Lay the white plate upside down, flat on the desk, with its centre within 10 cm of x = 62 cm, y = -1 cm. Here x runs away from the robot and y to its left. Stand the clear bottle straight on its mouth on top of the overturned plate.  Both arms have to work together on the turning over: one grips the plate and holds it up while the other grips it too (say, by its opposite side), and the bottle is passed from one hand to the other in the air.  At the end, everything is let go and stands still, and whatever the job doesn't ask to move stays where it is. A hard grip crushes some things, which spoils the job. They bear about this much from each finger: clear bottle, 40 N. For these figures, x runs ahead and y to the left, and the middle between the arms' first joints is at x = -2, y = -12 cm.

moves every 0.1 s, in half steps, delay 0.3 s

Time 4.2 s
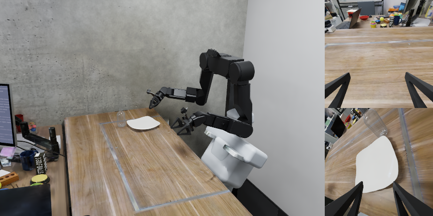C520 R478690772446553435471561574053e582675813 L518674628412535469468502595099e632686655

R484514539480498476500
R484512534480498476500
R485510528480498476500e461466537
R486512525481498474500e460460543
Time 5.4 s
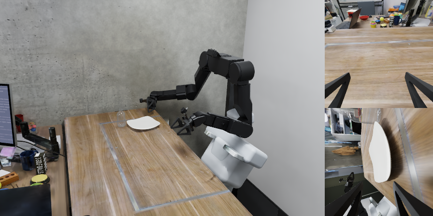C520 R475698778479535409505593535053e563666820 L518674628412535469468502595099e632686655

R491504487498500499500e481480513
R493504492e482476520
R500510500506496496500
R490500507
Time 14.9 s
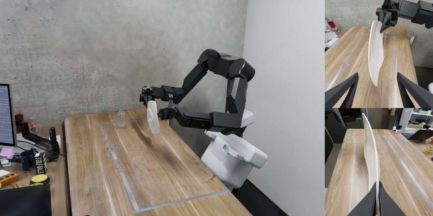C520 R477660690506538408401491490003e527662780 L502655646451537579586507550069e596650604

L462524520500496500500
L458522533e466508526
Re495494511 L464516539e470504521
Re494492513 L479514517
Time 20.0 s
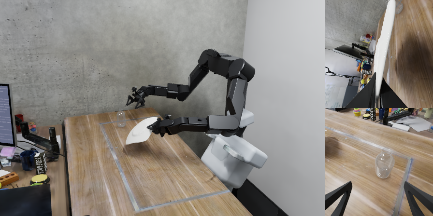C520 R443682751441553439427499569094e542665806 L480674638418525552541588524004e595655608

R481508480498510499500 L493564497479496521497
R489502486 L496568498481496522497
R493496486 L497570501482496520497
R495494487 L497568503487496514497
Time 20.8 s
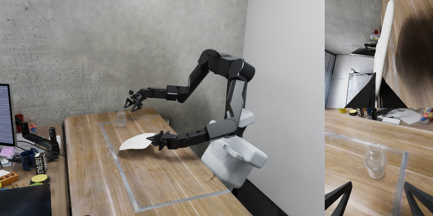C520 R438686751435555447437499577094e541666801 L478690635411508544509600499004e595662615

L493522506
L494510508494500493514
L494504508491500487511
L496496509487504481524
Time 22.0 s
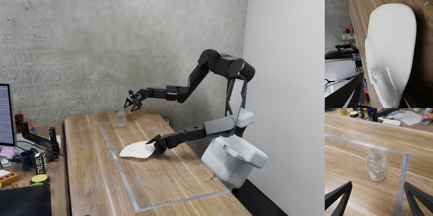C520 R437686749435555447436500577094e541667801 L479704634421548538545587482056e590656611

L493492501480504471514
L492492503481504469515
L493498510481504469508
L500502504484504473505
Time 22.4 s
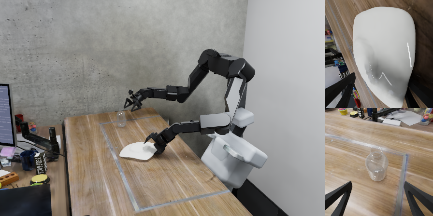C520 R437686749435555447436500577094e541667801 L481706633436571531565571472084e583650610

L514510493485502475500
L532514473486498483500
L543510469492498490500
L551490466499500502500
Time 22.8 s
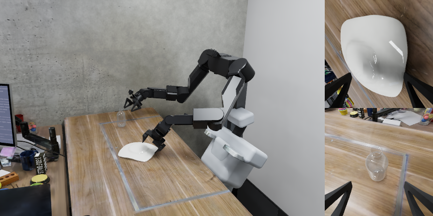C520 R437686749435555447436500577094e541667800 L482705635453585525577553464094e575643610

L554478474505500513500
L547468484508496515500
L532456493513494515500
L513444500515492516500
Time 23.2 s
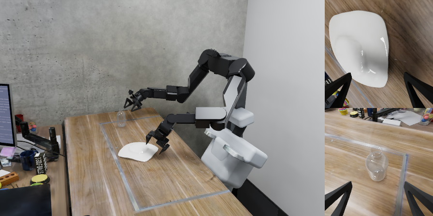C520 R437686749435555447436500577094e541667800 L489703629456587522579549463094e579641606

L510450498511492514500
L513466495509492509500
L512478497508494506500
L508482497506496505500
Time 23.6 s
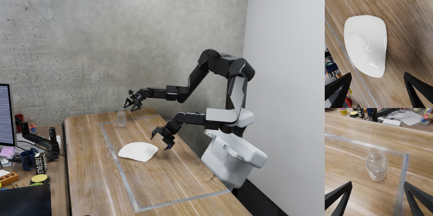C520 R437686749435555447436500577094e541667800 L494695627446580527575560472094e591643600

L505484498505496504500
L503486497503496503500
L505488498503496503500
L506490496505496503500
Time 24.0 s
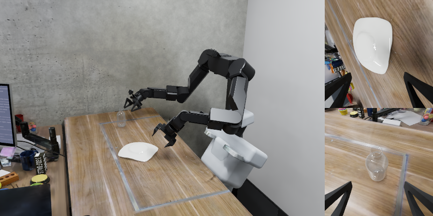C520 R437686749435555447436500577094e541667800 L496689627442576529573565478094e596644599

L508490497505496503500
L506492496
L505498498
hold
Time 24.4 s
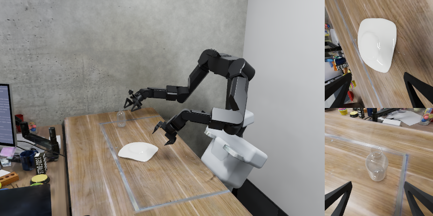C520 R437686749435555447436500577094e541667800 L496686627439573531572567482094e598644599

L503504497
L503504497
L503504499
L503504499
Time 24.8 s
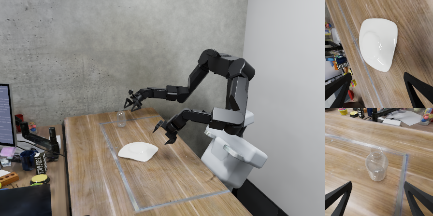C520 R437686749435555447436500577094e541667800 L496685627438573531571568483094e599644599

hold
hold
hold
hold
R494506495 L499498506504498500500
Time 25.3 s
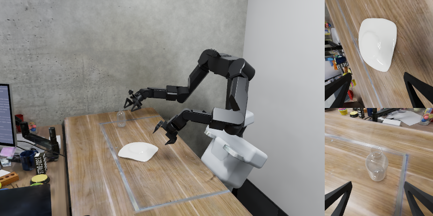C520 R437686749435555447436500577094e540666800 L497685626439573530572568483094e599645599

R486510487 L499496511509498500500
R473526472 L494488528519496498500
R464538459 L491484542528496497500
R463546456 L483478556533496500500
R464548459501498494500 L489482557537494495500
R469544472501500494500 L487482551537492495500
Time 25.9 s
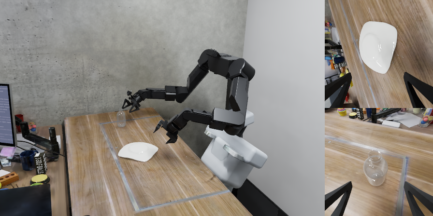C520 R433687746434553447437499577094e537665798 L497683629439571535573568491094e599646600

R474538479 L484482548539492496500
R486532487 L485486546540492494500
R493526490 L487492542538492494500
R497516497501500498460 L487492542540492494500
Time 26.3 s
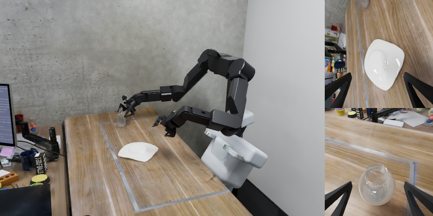C520 R425694739435553446436500577094e529661791 L496677640439561551574566510094e597652605

R498508499501500498460 L488492541541490493500
R502504501501498498471 L489494539541490493500
R503502499500498500491 L486494540541492493500
R502502501502500501495 L487496538541492493500e493528539
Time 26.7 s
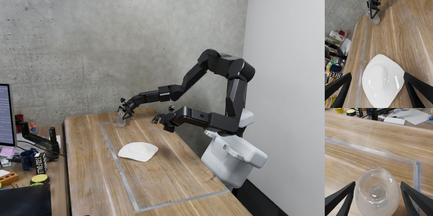C520 R423697737435554446437501577071e526659789 L494673649438547563575558530094e596660612

L486496535541492493500e495526535
R503494499501500498500 L490506531537492491500
R503490499499498497506 L487502533542492491500
R503476499492500494500 L487502538541494493500
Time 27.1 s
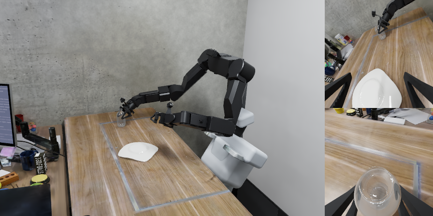C520 R423697737435554446437501577056e526659788 L493668656436530571575545549094e594667621

R500462500487502490500 L488502532541494493500
R498448499480502486500 L489504528542492491500e502522538
R497438492475502482500 L487506529540492490500e502520538
R495438487472502480500 L488512530536496490500
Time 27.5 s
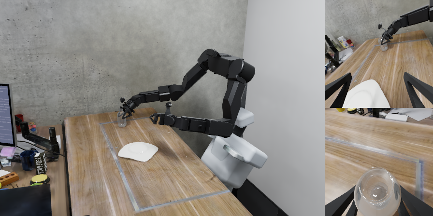C520 R425696737439557445436505577056e526659788 L492666662434513574574528561094e594672630

R499440479470502479500 L487508533542496491500
R506450478471504478500 L487508529542494491500
R510454478471504478500 L487510523542492491500
R514452474471502478500 L487512523542494491500
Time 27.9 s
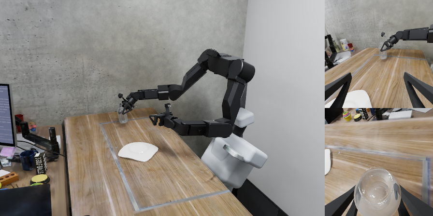C520 R426688735448557437439528575056e525659787 L490663667431495572572507569094e595676637

R514450469471502478500 L487510523539494492500
R515446463472502480500 L486512520540494490500
R518444462472504480500 L488512521542494491500
R522444457470504479500 L486516520540494490500
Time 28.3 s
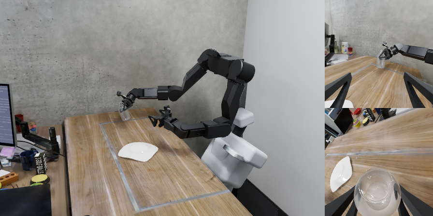C520 R429682731459554427449553568056e525660782 L489662670427478565569485571094e596680647

R526448457470502479500 L487514518542494491500e503508537
R533456453471502478500 L488514516536496493500e503506526
R535458452471502478500 L491520524528500491500
R540462448473502478500 L490518522523500493500
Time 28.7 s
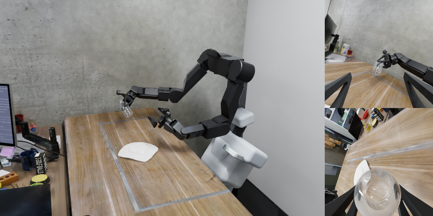C520 R434673723467547418462573557056e527663774 L487661671423463552564463567094e596682655

R544470448473502477500e527522471 L493516525516502494500
R530480470482502487500e519514498 L493514515509502495500e500498491
R531490472490500489500 L494512513e502498481
R537482464482502481500 L499516517497504497500
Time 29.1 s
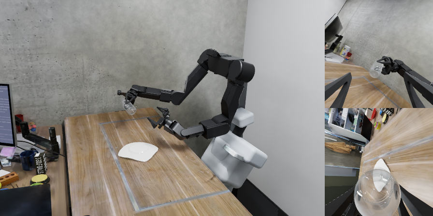C520 R440665712473535410478589541056e529666765 L486661672421456543561450561094e597683659

R535478459482500487500 L497512507
R540478452480500486500e522516486 L497512512
R535482463482504483500e521516499 L496512509e502496481
R540492466491500487500 L498508508e502496477
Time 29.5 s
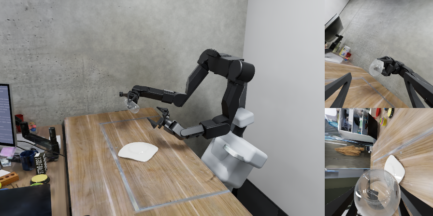C520 R446662704476528407489594532056e532668761 L486661672421455542561448560094e597683658

R531490472487500490500 L501506503
R529484467486500491500 L499500493
R524490476489502490500e512510508 L497498497
R518496489492502494500e507508523 L498496499
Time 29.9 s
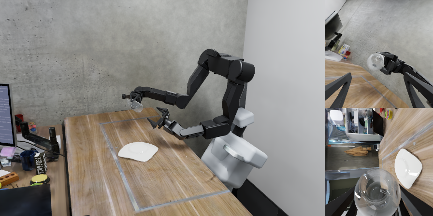C520 R452658696478521405501598521057e536670758 L485663674421457543561448559094e597683656

R517508497501498498500
R503506512 Le501496478
R505500509497504497500 Le502496477
R509498504495504496500e504506520
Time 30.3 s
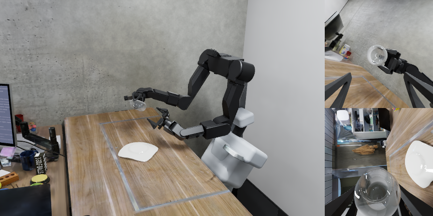C520 R457655687481513403506599512057e538671755 L485663674421456542561447559094e598683655

R510500502495502496500e503506521 L499494502
R512508503 L499492502
R500506515 L499494502
R500506515 L499494502
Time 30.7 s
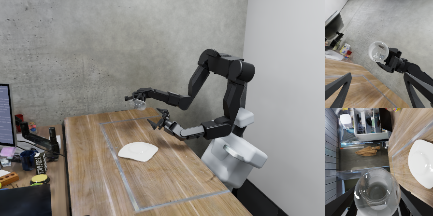C520 R458654686480510403510599508057e538672755 L485664673420457543560447559094e598682653

R500508515 L499494502
R500508515 L499496502
R499508517 L500494500
R499508517 L500494500
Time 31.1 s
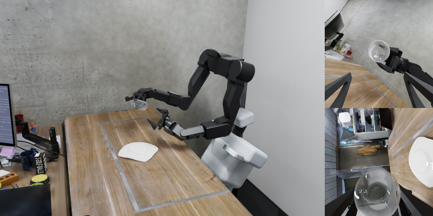C520 R459654685480510402510599509057e538672756 L485664673420457542560447559094e598682653

R498506514 L500496500
R498502508
hold
hold
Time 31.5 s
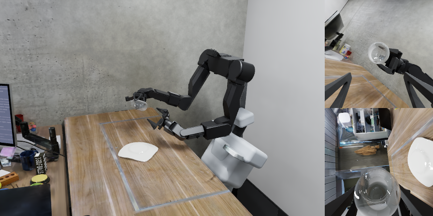C520 R459655687480511403510599509057e539672756 L485664674420457542560447559094e598682653

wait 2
L491496505
L482490509
L461476522
L446470536
L462482531
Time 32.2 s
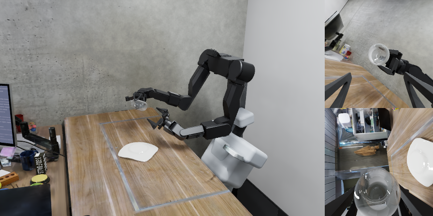C520 R459655687480511403510599510057e539672757 L485663674420457542560447560094e597682653

Re494498517 L463492527e465486495
Re493498519 L456498524501500494500e462482491
R501504503 L451494530498502495500
L451482521
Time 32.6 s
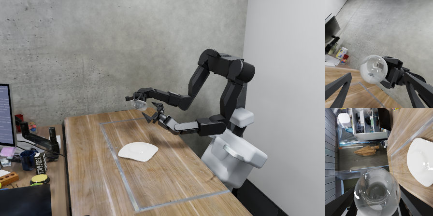C520 R459655687479511403510599509057e539672757 L477655679422454542562448559094e589680655

R502498496 L464496525
R503498495 L476508520501502494500e477486494
R502500496 L488518508501500494460e491492487
R502500496 L495516502498502495460
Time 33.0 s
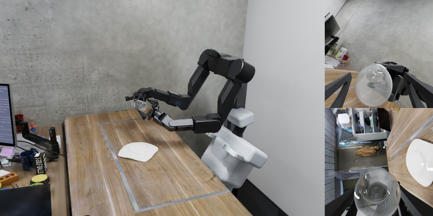C520 R458655688479512403509599510057e538672759 L469650683422455542562449560094e582676654

R502502496 L497518492498500495471
L499510502501502498491
L499510502501500498495
L499510502
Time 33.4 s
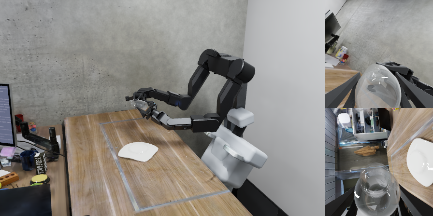C520 R459655688479512403510599510057e538672759 L466651684420456542560447559060e579675653

L499510502
L499510502499500497506
L499510502
R500498500498500499528 L500508500
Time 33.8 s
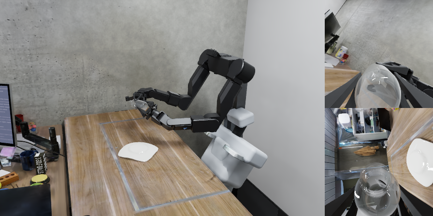C520 R459655687479512403510599510057e538672759 L466651684421456542561447559057e579675653

R500498500498500499528 L500508500
R500500500500500500519
hold
hold
hold
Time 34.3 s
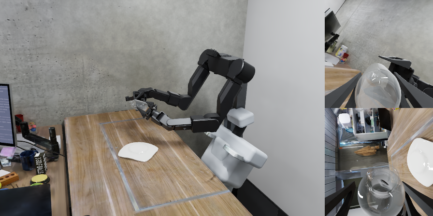C520 R459655687479511403510599509083e538672760 L466652684420457543560447559057e579675653

hold
R501498516 L502496496
R505496531 L502496496
R511496558 L503496495
R510492582e513510561 L504498491
R506490582e511508562 L504498491e501494478
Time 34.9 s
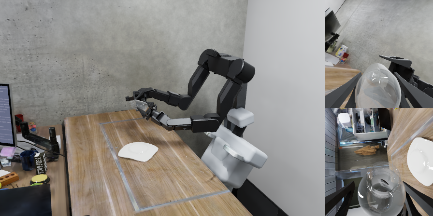C520 R459655688480511403510599509084e538672761 L466652685420457543560447559057e579675653

R504490581 L503502479498500499500e504494469
R506484578 L504504478491502496500
R503488583 L501498474491500496500
R501492589 L500494467487500494500
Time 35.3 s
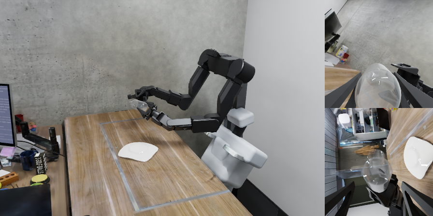C520 R462654700480512403511599510084e540674769 L466653683420457542560445559057e579674652

R502490587e508492574 L499496455485500491500
R501490578e505488575 L497494450485498491500
R499498568505502503500 L495494445480500486500
R501496549 L495498440475502482500
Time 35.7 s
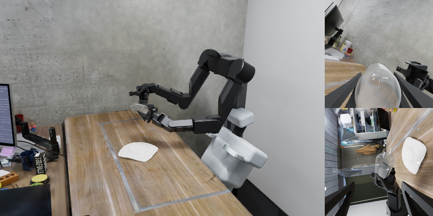C520 R463652714481510402511599508084e542674778 L466657679418467546556446562057e581674647

R501496527 L495498429472500480500
R498498519e500490533 L494498431470498479500
R499498511e500490533 L497498446472500480500
R501506512506500501500 L495498454472502480500
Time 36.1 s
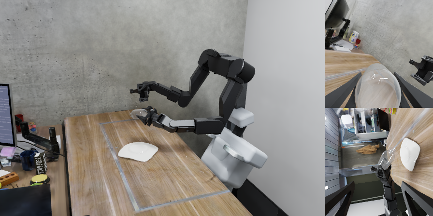C520 R463652724480511403511599509084e543673787 L465661668414488550549448570057e582671639

R502504505 L496500456470504479500
R504502502 L496502456470502479500
L495504458470502479500
Re499492522 L496506465470502479500
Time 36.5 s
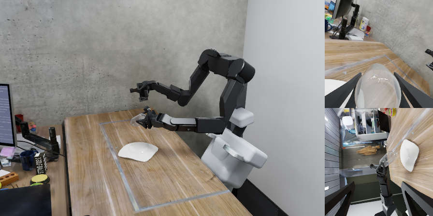C520 R462651726479510403511599508084e543672791 L465666657415514551540454579057e582666630

Re498490523 L493506468469502477500
R499502506 L495508469471502478500
L494508471471502478500
L496518470470500475500
